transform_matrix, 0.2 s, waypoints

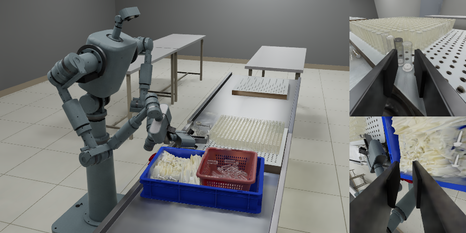R 414 -234 208, 0 57 -82, 0 -82 -57, 18. L 488 126 71, 72 66 -24, 67 -74 -1, 24. Camera 973 -1678 889, -32 88 -34, 94 34 0
right matrix: 1.000 -0.002 0.001 0.414 -0.002 -0.822 0.569 -0.234 0.000 -0.569 -0.822 0.208; gripper: 0.018
left matrix: 0.183 0.674 0.716 0.488 0.152 -0.739 0.657 0.126 0.971 -0.011 -0.237 0.071; gripper: 0.024

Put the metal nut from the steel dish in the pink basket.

right matrix: 0.996 0.090 0.004 0.413 0.073 -0.833 0.548 -0.214 0.052 -0.546 -0.836 0.202
left matrix: 0.296 0.652 0.698 0.473 0.199 -0.757 0.623 0.119 0.934 -0.046 -0.354 0.098
